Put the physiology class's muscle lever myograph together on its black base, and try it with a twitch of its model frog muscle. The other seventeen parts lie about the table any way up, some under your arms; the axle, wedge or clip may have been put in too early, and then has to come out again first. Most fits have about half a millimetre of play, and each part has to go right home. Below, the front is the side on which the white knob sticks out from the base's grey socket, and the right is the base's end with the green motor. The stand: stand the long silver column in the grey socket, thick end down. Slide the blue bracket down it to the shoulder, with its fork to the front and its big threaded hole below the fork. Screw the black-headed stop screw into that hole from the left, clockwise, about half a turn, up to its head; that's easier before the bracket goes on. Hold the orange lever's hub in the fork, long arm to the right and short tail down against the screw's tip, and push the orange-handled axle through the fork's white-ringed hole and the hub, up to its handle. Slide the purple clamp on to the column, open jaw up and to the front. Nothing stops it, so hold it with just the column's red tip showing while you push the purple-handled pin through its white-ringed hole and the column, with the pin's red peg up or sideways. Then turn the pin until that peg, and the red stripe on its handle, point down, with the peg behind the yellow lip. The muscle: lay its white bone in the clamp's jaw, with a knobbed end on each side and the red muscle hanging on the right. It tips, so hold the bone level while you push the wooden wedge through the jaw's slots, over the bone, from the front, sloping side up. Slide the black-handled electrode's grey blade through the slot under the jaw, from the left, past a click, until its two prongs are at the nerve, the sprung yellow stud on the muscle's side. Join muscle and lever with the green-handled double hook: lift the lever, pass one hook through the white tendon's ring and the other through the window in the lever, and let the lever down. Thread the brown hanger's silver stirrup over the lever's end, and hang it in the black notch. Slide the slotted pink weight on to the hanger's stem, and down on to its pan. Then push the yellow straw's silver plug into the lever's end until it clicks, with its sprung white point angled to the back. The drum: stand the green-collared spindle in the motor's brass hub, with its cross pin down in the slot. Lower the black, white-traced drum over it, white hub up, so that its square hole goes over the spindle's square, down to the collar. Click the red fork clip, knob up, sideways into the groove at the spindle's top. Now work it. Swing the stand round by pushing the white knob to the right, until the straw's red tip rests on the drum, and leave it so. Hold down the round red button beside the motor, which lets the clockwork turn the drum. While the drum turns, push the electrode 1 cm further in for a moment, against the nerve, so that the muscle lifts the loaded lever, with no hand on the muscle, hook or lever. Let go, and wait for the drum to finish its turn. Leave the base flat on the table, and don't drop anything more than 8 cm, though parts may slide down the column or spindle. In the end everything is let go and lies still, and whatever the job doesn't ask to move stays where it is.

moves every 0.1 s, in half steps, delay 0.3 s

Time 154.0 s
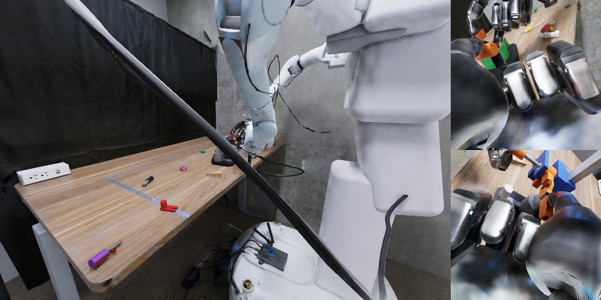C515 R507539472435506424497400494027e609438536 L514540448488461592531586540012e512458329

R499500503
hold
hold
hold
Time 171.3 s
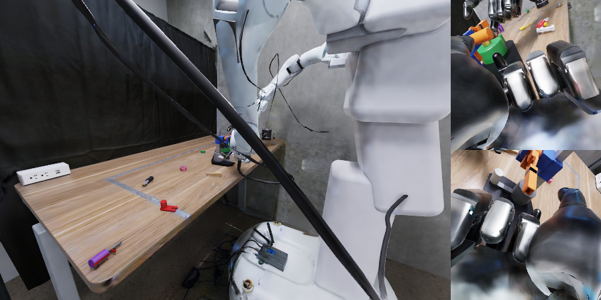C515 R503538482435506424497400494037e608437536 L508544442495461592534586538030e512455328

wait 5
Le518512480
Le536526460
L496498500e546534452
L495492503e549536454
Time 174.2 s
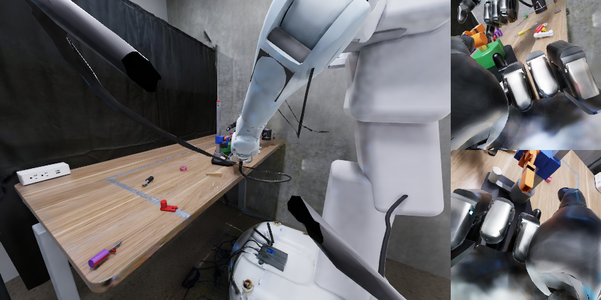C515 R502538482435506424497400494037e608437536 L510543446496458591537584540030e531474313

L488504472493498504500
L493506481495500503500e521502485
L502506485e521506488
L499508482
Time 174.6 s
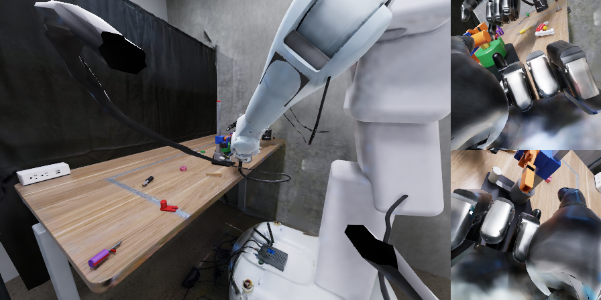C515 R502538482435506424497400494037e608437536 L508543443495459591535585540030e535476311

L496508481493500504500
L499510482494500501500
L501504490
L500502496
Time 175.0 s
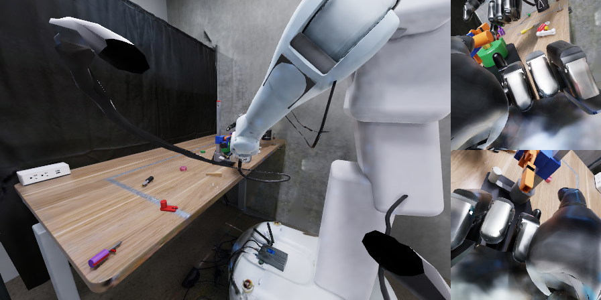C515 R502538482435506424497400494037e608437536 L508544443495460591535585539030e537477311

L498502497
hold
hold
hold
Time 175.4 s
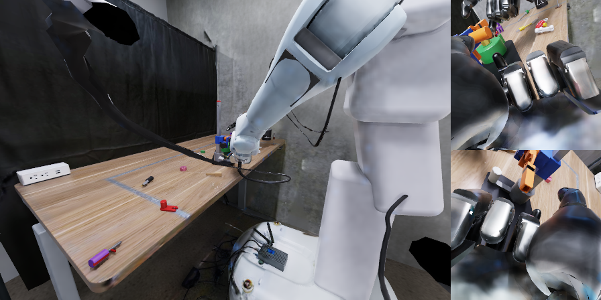C515 R502538482435506424497400494037e608437536 L508544442495461592535585539030e537476310

L487494475494510513500
L473488451488520523500
L458482441487522529500
L459480443487522529500
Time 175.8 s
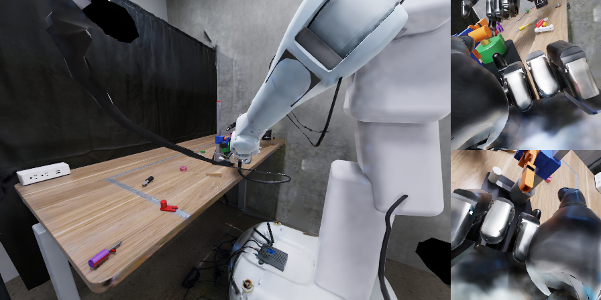C515 R502538482435506424497400494037e608437536 L507544439502463593532588534030e536472309

L463482443487522529505
L461482442487522529505
L458482441487522529500
L453478444488522531500
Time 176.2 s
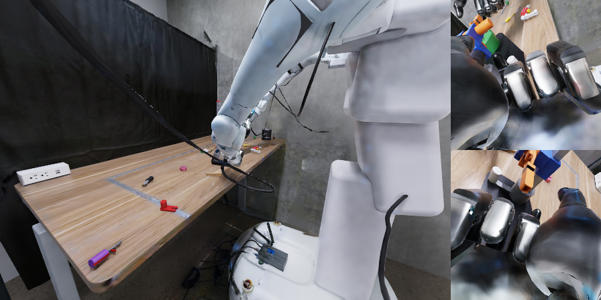C515 R502538482435506424497400494037e608437536 L502541428521474594520595522031e534463308

L456480442489522528500
L457482444489522528500e509494495
L459486443489520528500e507494496
L458484446489520528500
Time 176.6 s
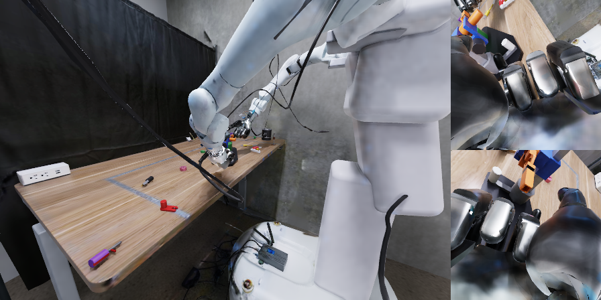C515 R502538482435506424497400494037e608437536 L495539416542489590503599511033e535460307

L462486444489522528500
L463488445489522528500e507504496
L464490444489522528500e510512494
L464488447490520527500
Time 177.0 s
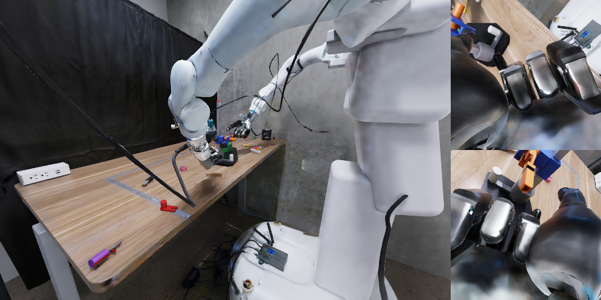C515 R502538482435506424497400494037e608437536 L488538404556508582484599502033e536458306

L462488448489522528500
L465494446488522526500
L465496446489522528500e509518495
L466498443489522528500e512526493
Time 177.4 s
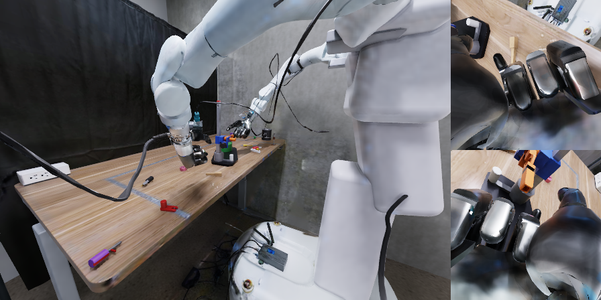C515 R502538482435506424497400494037e608437536 L481538392565527571465593497033e538459305

L467496450490522527500
L465496449489524528500
L467502445488522526500
L469504441488522526500e511528496
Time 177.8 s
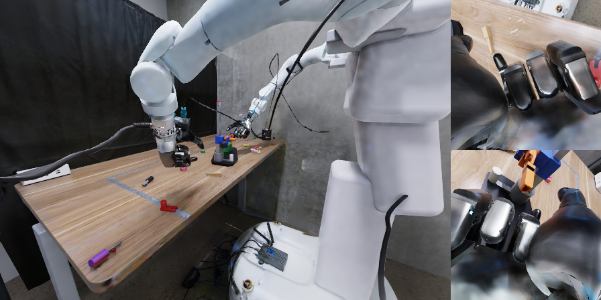C515 R502538482435506424497400494037e608437536 L474538380569547556446584496033e539460304

L470506443488524526500e516536495
L468504451490522527500
L466504448490522527500
L468508442489522528500
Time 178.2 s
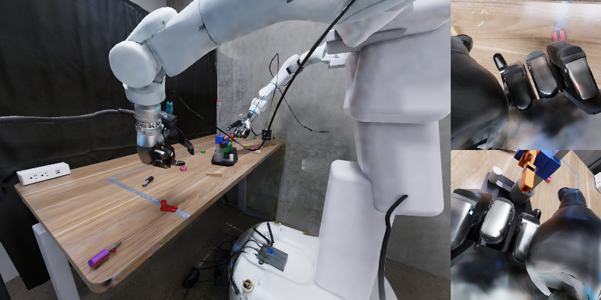C515 R502538482435506424497400494037e608437536 L468540368566565538430572498033e541462303

L467512441488522526500
L470514443488522526500e511524498
L468514440486522527500e512530500
L468512447490524527500
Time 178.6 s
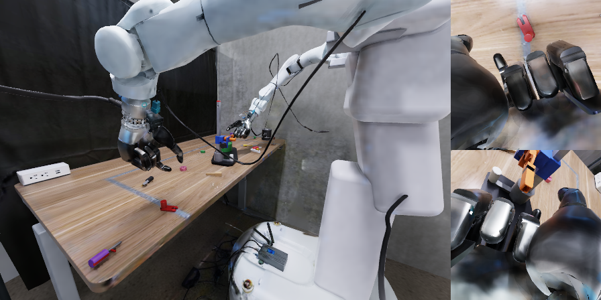C515 R502538482435506424497400494037e608437536 L460542355555582519416555506033e543465303

L464510447490524530500
L468516442489522528500
L472520442488522526500
L471520440488522526500e505516501
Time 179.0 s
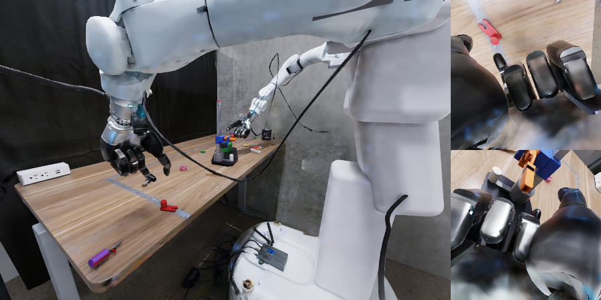C515 R502538482435506424497400494037e608437536 L454545345541591504410540516033e545468302

L472522442488522526500e505518501
L468520447490522527500
L470518450491520524500
L478518455491516520500
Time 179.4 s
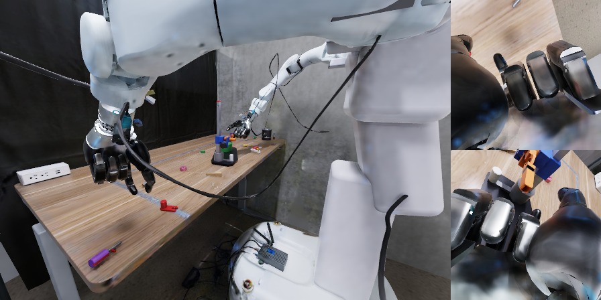C515 R502538482435506424497400494037e608437536 L448550331519597488407522530033e546469302

L481514465493514516500
L491508482496508509500
L494508483497506507500e502512503
L492510484495506508500e502514503
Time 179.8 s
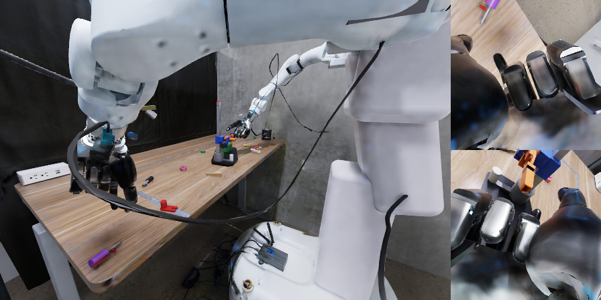C515 R502538482435506424497400494037e608437536 L443553324504598481409511539033e546470302

L489506486498506508500
L489504490498506508500
L493506488499504505500
L496506489498504504500
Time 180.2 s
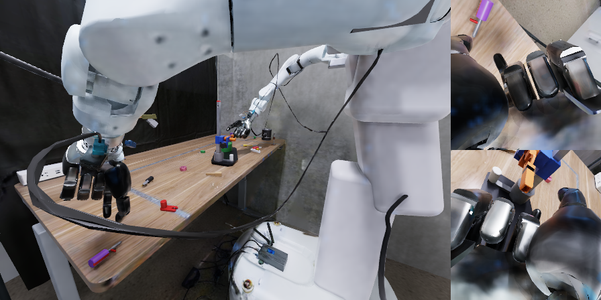C515 R502538482435506424497400494037e608437536 L441554320498598478410508543033e546471302

L496508486496504505500
L496506489496506505500
L499506494
Le500510504
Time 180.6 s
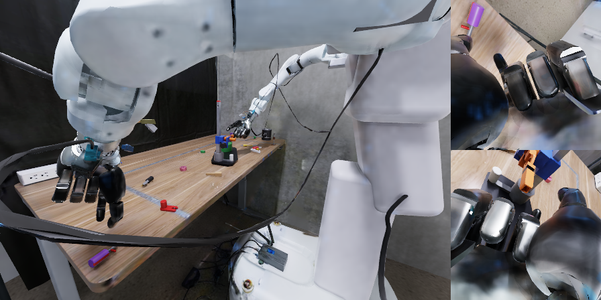C515 R502538482435506424497400494037e608437536 L440555317493597476411505545033e546471302

Le502512503
hold
L497496502
hold
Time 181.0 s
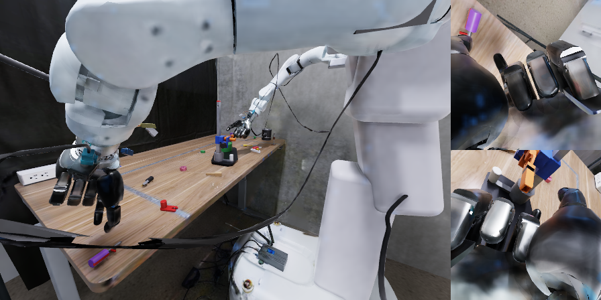C515 R502538482435506424497400494037e608437536 L440556316492597475412505547033e546472303

hold
L501516490501484502500
L501532478502466503500
L504542479502468503500
L501532490502480503500
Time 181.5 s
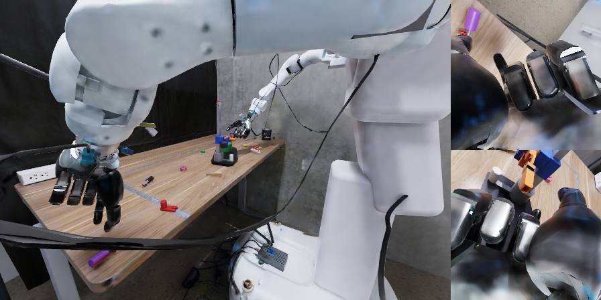C515 R502538482435506424497400494037e608437536 L439556316492597475410504543033e548474303

L499524494499486503500
L501516497500492500500
L500514500
L499514498
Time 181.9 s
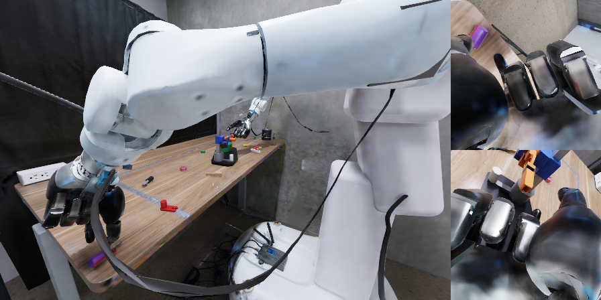C515 R502538482435506424497400494037e608437536 L439564312495597475403502526033e553480303

L501518497
L501518497
L498516497
L500516496
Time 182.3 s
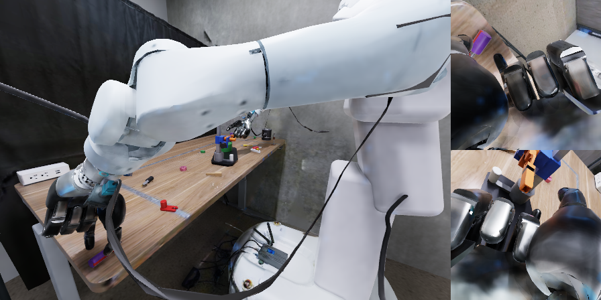C515 R502538482435506424497400494037e608437536 L439567311496597475403502525034e553482304

L499512498
L500506500
hold
hold
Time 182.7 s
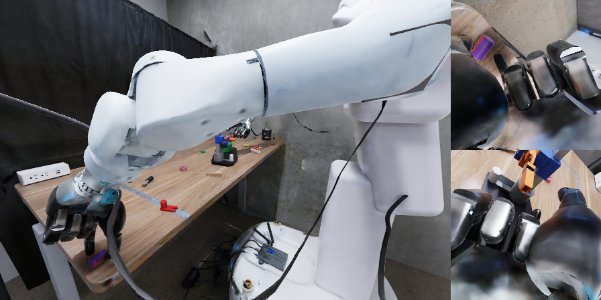C515 R502538482435506424497400494037e608437536 L439569311496597475403502525034e553482304

hold
L500506500498500501487
L500512500498500501487
L502512503500500500494
L501506502
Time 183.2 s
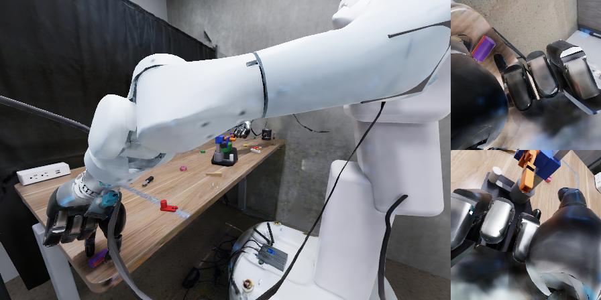C515 R502538482435506424497400494037e608437536 L439569310495597474403502525030e552483304

hold
hold
hold
L500502500500500500478
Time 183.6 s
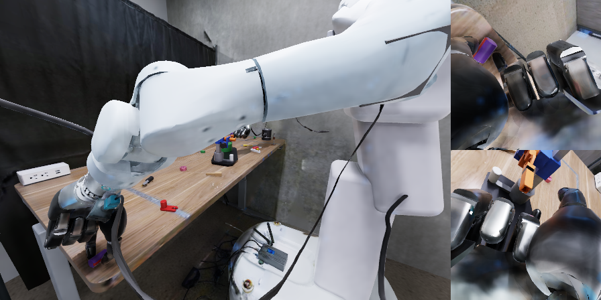C515 R502538482435506424497400494037e608437536 L439571311495597474403502525022e552483305

L500500500500500500478
L500500500500500500491
L500500500500500500491
L500500500500500500491
hold
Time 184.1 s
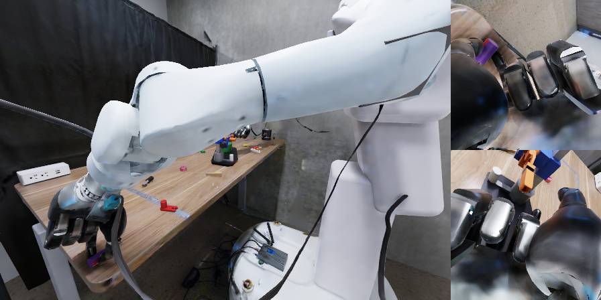C515 R502538482435506424497400494037e608436536 L439571311495597474403502525013e553483304

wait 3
R501472486509490511500 L499462517503502501491
R501444471516482523500 L496424533505504501491
R500436469514482524500 L486428555510508505491
R503448475511486519500 L484456566513508506491
R504454479511488519500 L490478573514508503491
R503470486507492512500 L493486551508506502491e495494499
R502468485507494512496 L495486550508506502491e493492500
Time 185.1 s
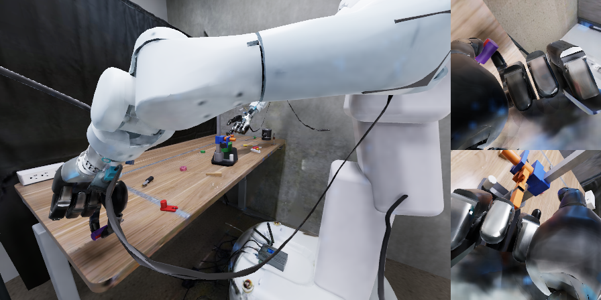C515 R502527477444505417513402485037e611433536 L438560320493598481404498528013e553481303

R503458482510492517500e526498505 L494484560508508502491
R504446476512488521500e531496505 L494482576511510503491
R502462485507492512500 L494484552508506502491
R501460483505494513500 L496484551508506502491
